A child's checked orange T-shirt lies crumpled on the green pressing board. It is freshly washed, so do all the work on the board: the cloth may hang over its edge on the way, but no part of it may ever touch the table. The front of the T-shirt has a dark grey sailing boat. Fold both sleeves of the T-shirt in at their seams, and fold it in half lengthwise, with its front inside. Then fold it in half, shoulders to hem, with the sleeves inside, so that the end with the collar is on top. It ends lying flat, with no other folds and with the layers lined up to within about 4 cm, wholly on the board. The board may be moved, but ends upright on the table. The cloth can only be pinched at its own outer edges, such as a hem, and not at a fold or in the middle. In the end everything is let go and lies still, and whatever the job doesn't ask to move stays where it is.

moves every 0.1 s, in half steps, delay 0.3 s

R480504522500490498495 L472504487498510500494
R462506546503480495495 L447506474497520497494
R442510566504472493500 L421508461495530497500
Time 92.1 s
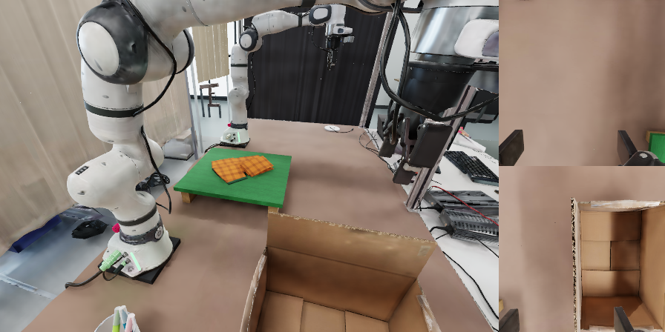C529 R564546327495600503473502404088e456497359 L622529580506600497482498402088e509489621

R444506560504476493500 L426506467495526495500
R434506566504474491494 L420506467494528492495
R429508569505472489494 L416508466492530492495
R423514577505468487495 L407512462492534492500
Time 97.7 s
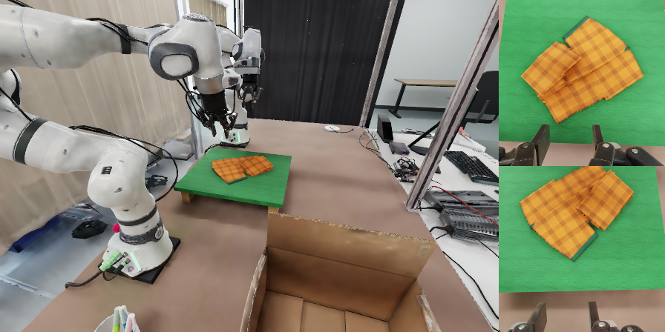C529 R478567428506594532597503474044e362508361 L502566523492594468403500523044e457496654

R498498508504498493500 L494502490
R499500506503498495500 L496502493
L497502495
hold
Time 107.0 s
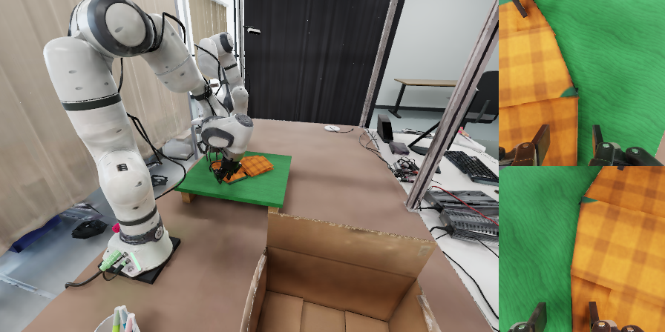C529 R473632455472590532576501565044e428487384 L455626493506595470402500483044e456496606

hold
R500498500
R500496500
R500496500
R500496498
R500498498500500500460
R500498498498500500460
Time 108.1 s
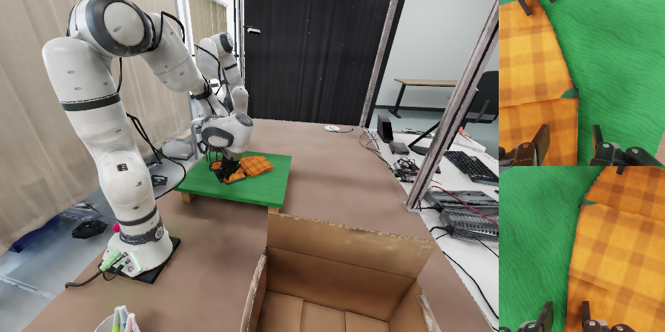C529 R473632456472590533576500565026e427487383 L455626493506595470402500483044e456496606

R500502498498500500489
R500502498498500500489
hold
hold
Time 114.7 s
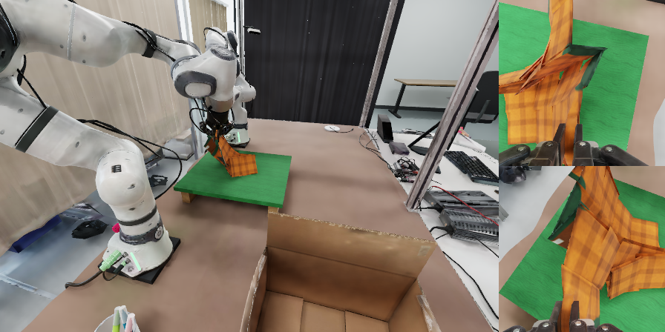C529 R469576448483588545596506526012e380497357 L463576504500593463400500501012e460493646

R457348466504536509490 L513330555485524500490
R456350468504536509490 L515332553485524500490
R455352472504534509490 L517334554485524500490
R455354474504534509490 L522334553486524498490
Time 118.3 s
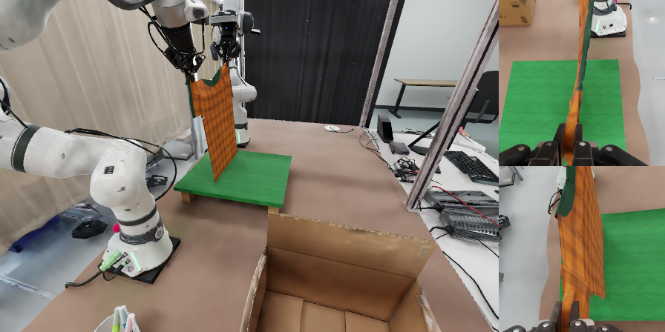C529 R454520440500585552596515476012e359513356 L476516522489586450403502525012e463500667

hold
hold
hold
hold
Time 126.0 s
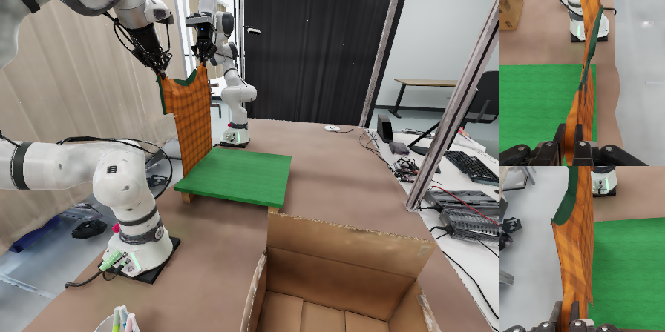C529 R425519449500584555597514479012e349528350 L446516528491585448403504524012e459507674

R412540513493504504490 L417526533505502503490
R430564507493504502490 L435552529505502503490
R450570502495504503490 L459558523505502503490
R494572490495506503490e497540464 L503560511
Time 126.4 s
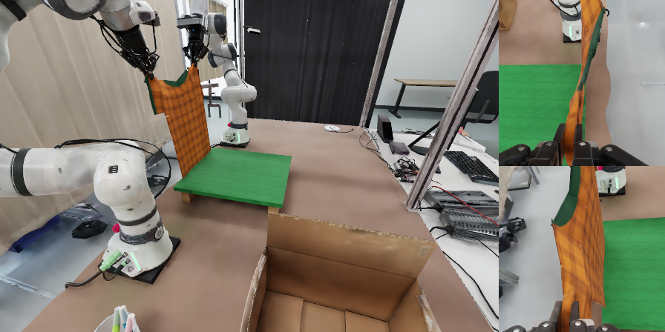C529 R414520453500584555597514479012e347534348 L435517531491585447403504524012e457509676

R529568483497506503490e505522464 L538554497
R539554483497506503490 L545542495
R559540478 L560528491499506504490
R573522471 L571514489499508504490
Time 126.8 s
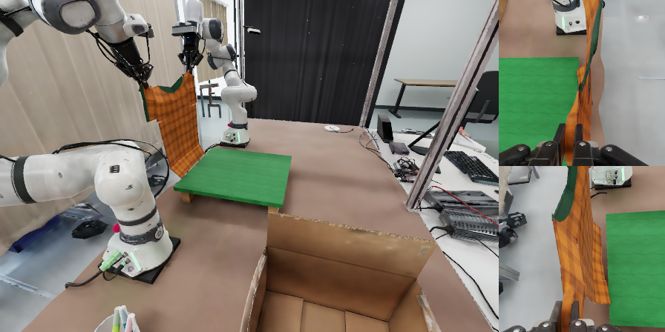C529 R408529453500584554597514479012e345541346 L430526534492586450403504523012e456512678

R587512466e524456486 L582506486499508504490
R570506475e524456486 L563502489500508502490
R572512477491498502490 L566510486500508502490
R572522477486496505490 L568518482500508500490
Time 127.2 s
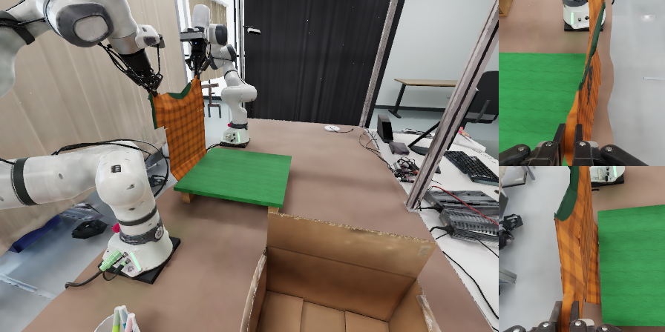C529 R415534452500584554596515477012e345541344 L438530531492586450402503521012e456512679

R583530476484494506490 L582526477502508500490
R563522481486496505490 L565522481502508500490
R564530483483496508490 L563530479502508500490
R568538482477496509490 L563538479501508502490
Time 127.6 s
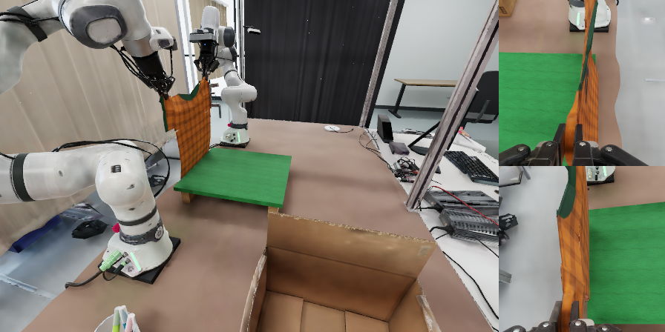C529 R428537447499585553596515477012e348535344 L450532529490585449402501522012e458511679

R578548478473496510490 L572548477501506502490
R565538481477496509490 L558540482503506503490
R567538482479496509490 L559544480503506503490
R569540480479494509490 L559546478503508505490
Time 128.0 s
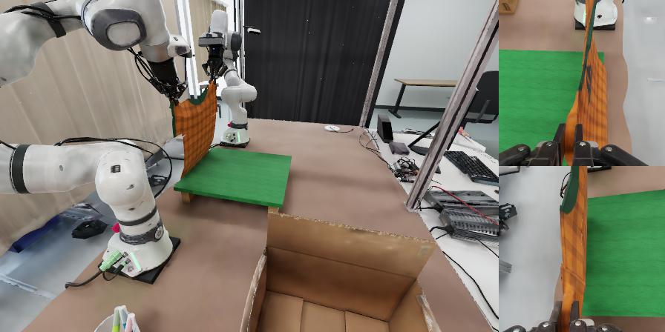C529 R437542445495588548596518477012e352527345 L460537526488585449402500522012e459509677

R576544478477494511490 L566552475502508507490
R560532482479496509490 L552542480500508506490
R564536483485498511490 L552546480502506509490
R566538484491498510490 L551550478502506509490
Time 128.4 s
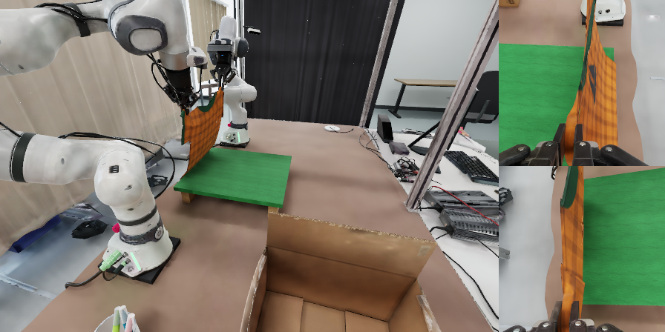C529 R446550443490591540595520477012e357517350 L470544524487586450402498521012e461507675

R573546479493500511490 L560556476503506511490
R558538482494500509490 L547546479501506511490
R559546480496500509490 L549548477501506511490
R561550480496500509490 L551550478501504511490
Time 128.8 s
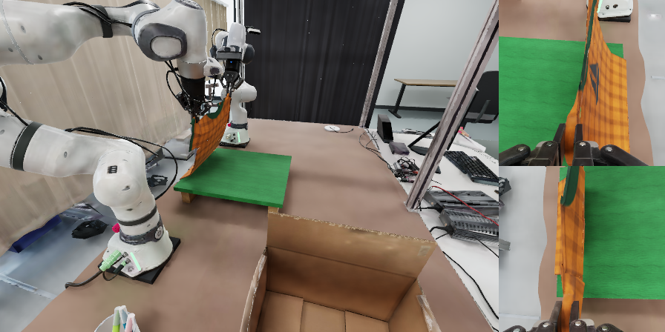C529 R454557441485592536594524477012e363509355 L479552522485586451402495521012e463503671

R566558475496500509490 L558558475503504513490
R553546478496498507490 L547546479501504511490
R555550479496500509490 L549550477501506511490
R559552480498500510490 L550554475501506511490
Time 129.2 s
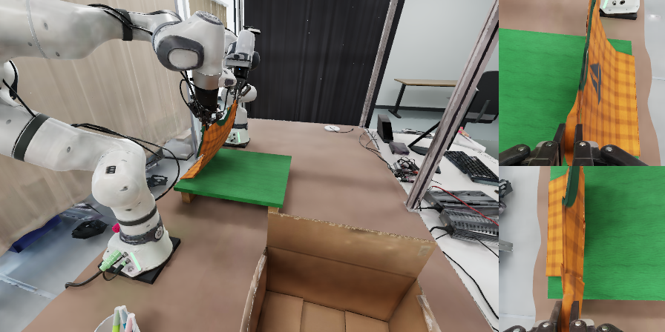C529 R463564439481591537593529476012e370503358 L487559519481586452402490520012e466499666

R565560479498500510490 L558562475503504513490
R552550480498500508490 L545550478501504511490
R554554483502502507490 L547554477501504511490
R556556483507504506490 L548558475501506511490
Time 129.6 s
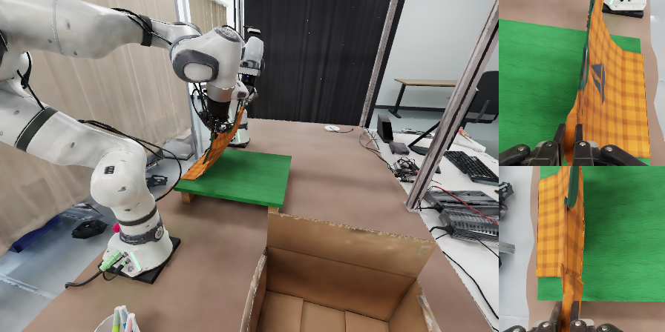C529 R471571437478590538591533475012e377497362 L495567517478586453403485519012e470495660

R560562482511506507490 L556564473503506511490
R546548489511504507490 L546552474502506509490
R546552491513504507490 L549554471501504511490
R551556494515504508490 L550554467501504511490
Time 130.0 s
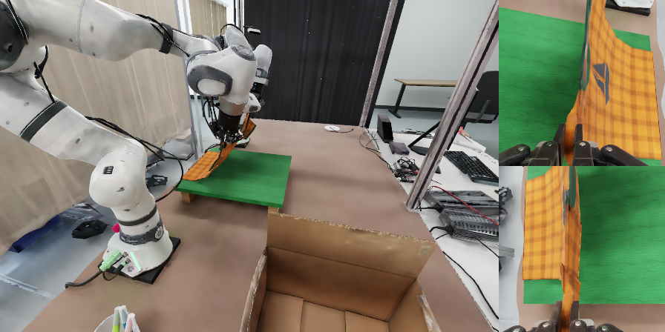C529 R479580434477588541589536473012e386493364 L503576515474585454404480517012e474491652

R558562492516506508490 L558560465501504511490
R547552493513504507490 L549550469502504509490
R550554492513506507490 L552554468501504511490
R553556495513506507490 L554556466501504511490
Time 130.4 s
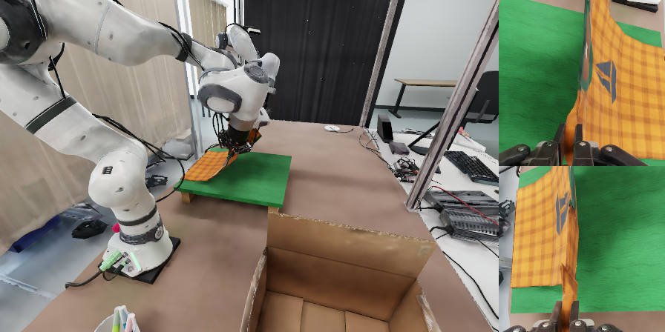C529 R486587433476585547588540473012e394490366 L509583514471585456404476516012e479488645

R559560494516506508490 L561564464501504511490
R549546496513504507490 L549550469500506508490
R553550495506502508490 L550554467502506515490
R559554496502500509490 L552558466503506521490
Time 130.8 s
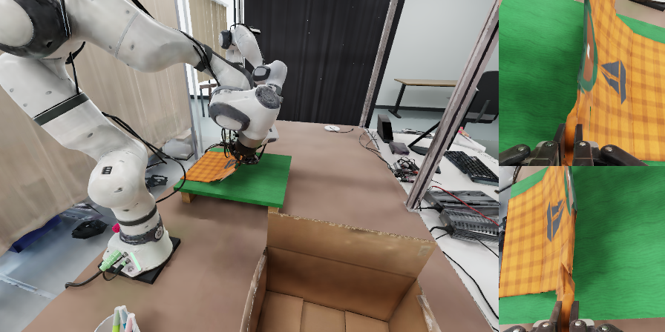C529 R493596430476580556585545472012e406487368 L518593512468584457405471514012e485486634

R560554499502500509490 L552558468504506526490
R565560498501500511490 L555566469505508530490
R569568495501500513490 L558570467504508532490
R565564496501498513490 L552564466502508532490
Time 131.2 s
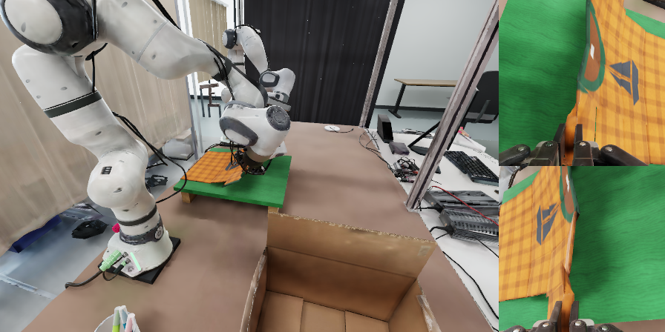C529 R500604428476577559583548471012e418486371 L525601509463583458407465512012e492486622

R567566494502498517490 L554566464502508532490
R569568495503498519490 L556568465504508534490
R563562497505498522490 L552560466502508532490
R563562497510496527490 L560566468502508532490
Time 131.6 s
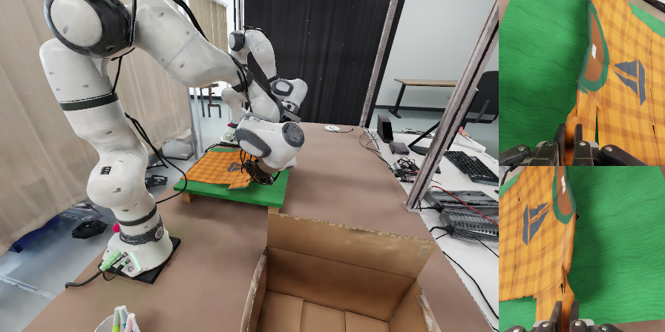C529 R506612427474576560580551470012e431487373 L532610508454580461412454511012e500489610

R565562498511494532490 L573582471503508530490
R561556497511494532490 L578590477504508526490
R545542501508494525517 L569584487503508513517
R528524503506494516517 L556578498503508503517
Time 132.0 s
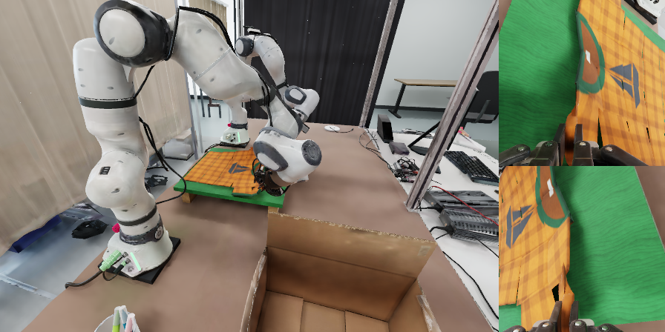C529 R515623424468573561575559469012e449492377 L538616503439570463423437510012e512496597

R513508507505494512517 L535568509503508497517
R502498509504494507508 L515542508500510498508
R506468493502494507500 L524490510499508498500
R514442477502496507500 L539452516499508498500
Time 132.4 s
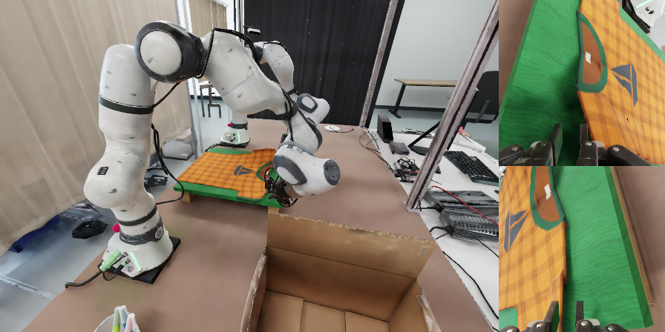C529 R522629423461568563569566471024e462499378 L545623500433564463429430508025e521504588

R515408473498496500510 L536406520498508491511
R509380471493496494510 L523372524499508489511
R478362488489494487513 L483354533501508482513
R451354504484492482505 L448350542500508475500
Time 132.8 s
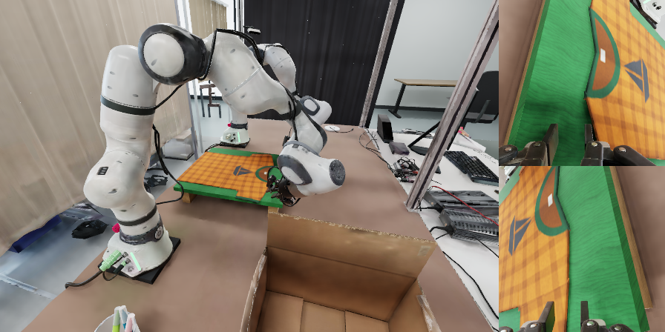C529 R525626423460566564569567473030e462500377 L550625501434566464427432509030e522505588

R412364521480492474500 L406366561502510469500
R380378534477492469500 L380384575501508463500
R395424525480496474500 L399428565501504471500
R389434523479498470500 L395436572500504469500
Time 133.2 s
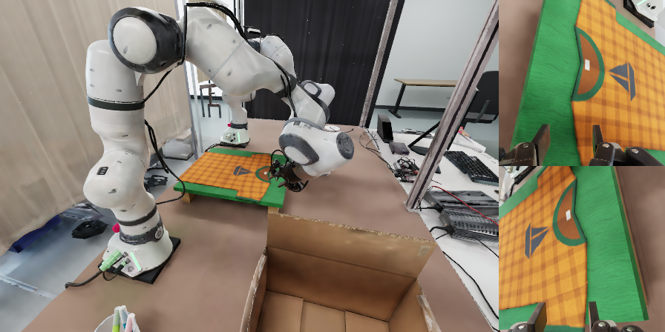C529 R527608421465571561575561474044e451494375 L552605502440572466421440514044e515498597

R388436519477498467500 L393438578499504465500
R379430523475498461500 L384432584498504458500
R371418529472496456500 L371420587497506454500
R378424527474498456500 L379426585496504458500
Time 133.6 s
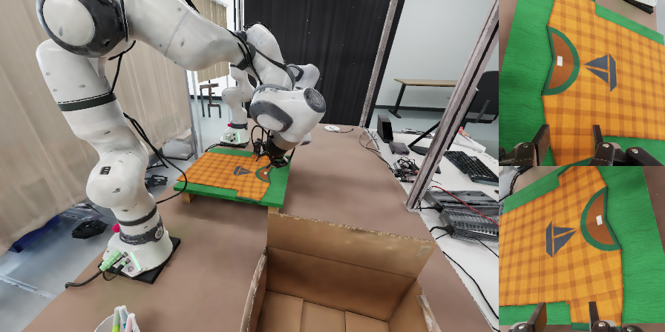C529 R515594426471578556583549474044e429487373 L540592507449580467414452517044e501489612

R390436518477500459500 L393438582495504462500
R407450509481502462500 L412454577496502466500
R434470500485502471500 L439474563497500472500
R447476499486504476500 L450482551498500477500
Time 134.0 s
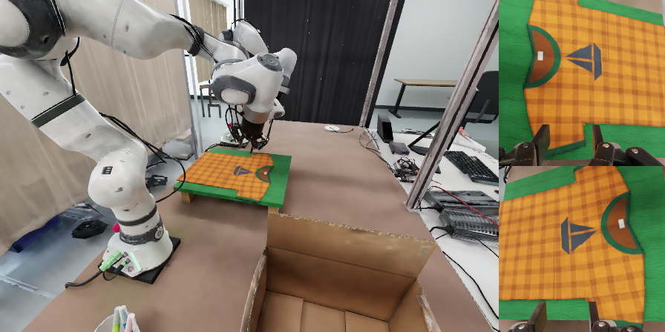C529 R498580433485587546592529475044e399489367 L522579516467589468406473522044e483487635

R457482499487504478500 L456486543499500479500
R462484503486504480500 L460488537501500482500
R467486502488502482500 L465490532500500484500
R473488501489502485500 L470492528501500488500
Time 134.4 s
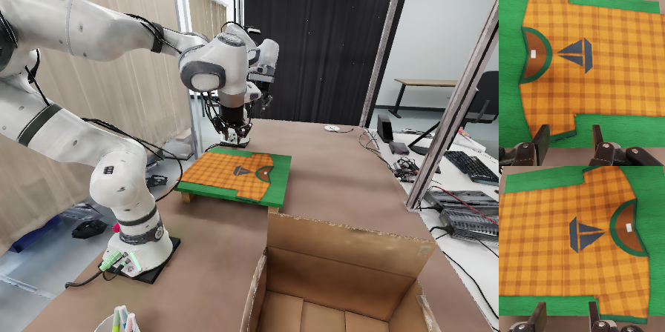C529 R487574436496591541596516475044e380496363 L512573523479592466404487524044e472491651

R478490498491504487500 L475494527501500490500
R480492499491504487500e460530494 L478498523502500492500
R480494499490504489500e462528495 L478498523502500492500
R480494499490504489500 L478500523502500492500
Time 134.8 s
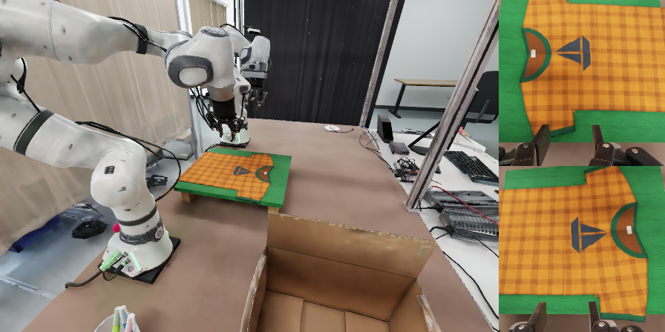C529 R483571437501592539597509475044e373500361 L507570526485593466403494525044e467494657

R480492497492504490500 L478498523502500492500
R483494496492504492500 L482500522503498495500
R487498495493504494500 L487504519
R489502493493504496500 L489506518
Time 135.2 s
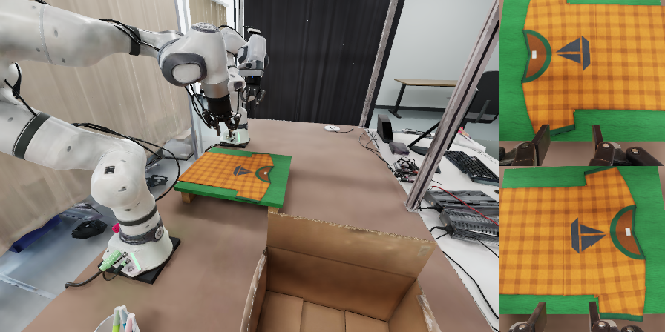C529 R480569438506593537597504476044e369503360 L505569527489593465403498526044e464497661

R491504494494504499500 L492508516
R491504494494504499500 L492510516
R491504494494504499500 L492510515
R493502494494502499500 L490508514
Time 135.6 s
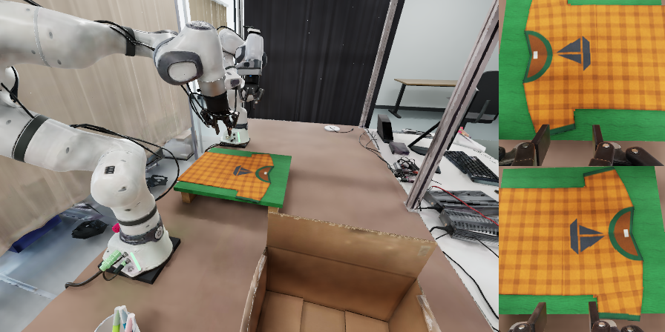C529 R479568438508593537597501476044e367505360 L504568528490593464403500525044e463498663

R493502496 L491504510
R495500497 L494500507
L497498503
hold
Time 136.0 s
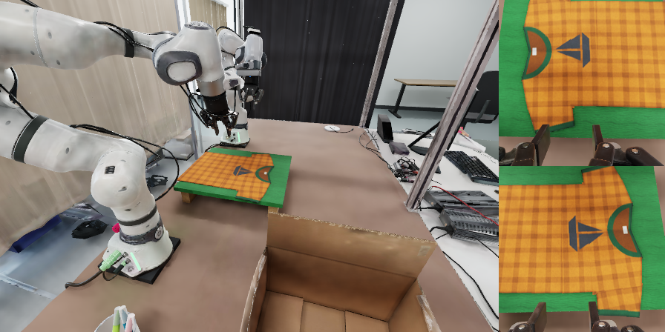C529 R479569438509593535597500474044e366505359 L503569529491593465403500525044e463498663

hold
hold
hold
hold
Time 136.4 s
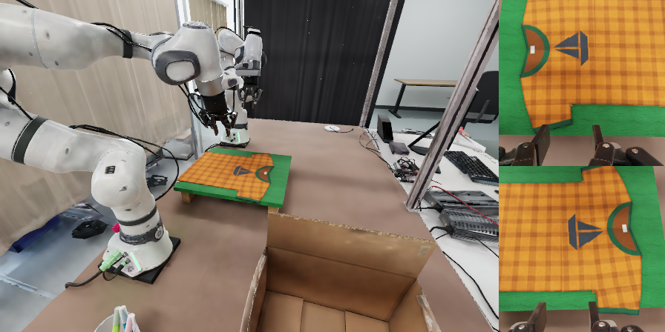C529 R478569437509594534597500474044e365506359 L503569530491594466403500525044e463499664

R507512498498490500500 L528492511495510503500
R512524495496480499500 L554484522491516504500
R515536491495470497500 L576476534488524505500
R516532496496474499500 L561480528490520506500
R519532497497472497500 L561478528488524505500
R525534498497468497500 L563474528487526503500
R527538499495464495500 L577468532486530505500
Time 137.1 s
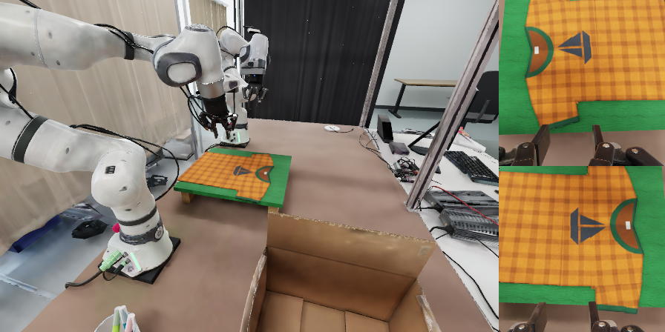C529 R478572436507595531598499481044e367505359 L510567533487592464405498530044e465499665

R526530503499472496500 L560472524489524503500
R526534503499472496500 L564472523489524503500
R529536501497468495500 L571472522489526503500
R530540497498464493500 L584470527488530505500
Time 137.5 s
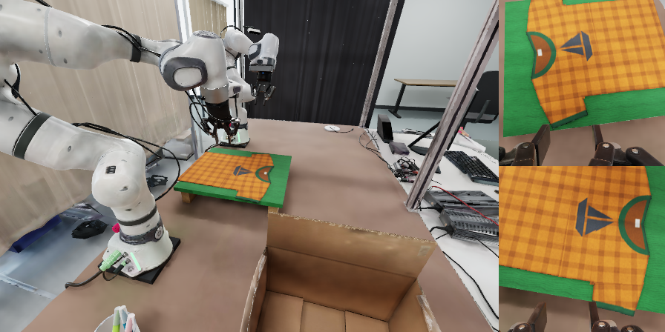C529 R479576434504596529600498493044e370502359 L518565537482590461408498538044e467499667

R527532501499472496500 L570476518491524504500
R527534501499472496500 L574476517491524504500
R527536501498468493500 L576476517489526503500
R529540499498464493500 L585472522488530505500
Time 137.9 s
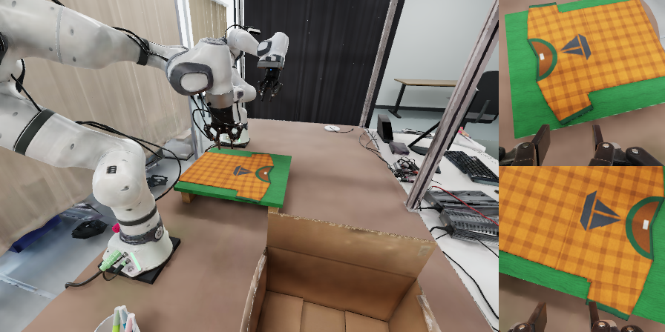C529 R481580433502597526600497506044e374499360 L527561543475587457412498548044e471498668

R525532500499472496500 L570478516491524504500
R529540499497466495500 L550486505494516500500
R532550496496458493500 L529492493498512500500
R537560493494450492500 L515496489499510498500
